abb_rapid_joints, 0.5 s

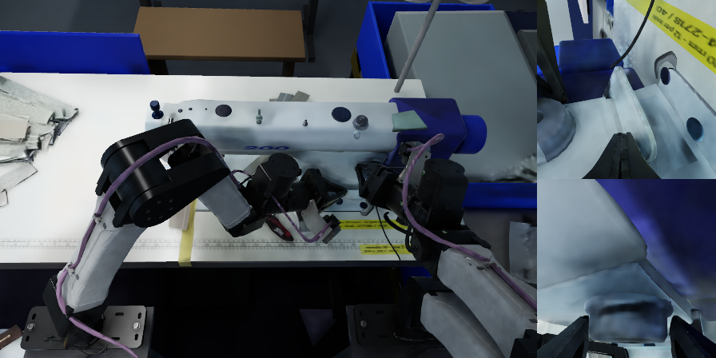R joints -1 47 7 10 -19 26, 270 -234 118, 83 31 -47, 3 -85 -52, 51. L joints -56 129 54 57 17 95, 259 -183 62, 27 -91 -30, -9 28 -95, 0. Camera -134 -1 758, 52 -4 -85, -2 -100 4
T_ROB_R: MoveAbsJ [-0.8,47.1,7.3,10.1,-18.8,25.7], vmax, fine, tool0;
T_ROB_R: g_MoveTo 51.0;
T_ROB_L: MoveAbsJ [-55.8,129.3,54.3,56.8,16.7,95.2], vmax, fine, tool0;
T_ROB_L: g_MoveTo 0.0;

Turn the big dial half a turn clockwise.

T_ROB_R: MoveAbsJ [-7.7,51.4,3.5,22.2,-30.6,38.8], vmax, fine, tool0;
T_ROB_R: g_MoveTo 75.6;
T_ROB_L: MoveAbsJ [-55.9,129.0,54.3,54.8,16.6,95.1], vmax, fine, tool0;
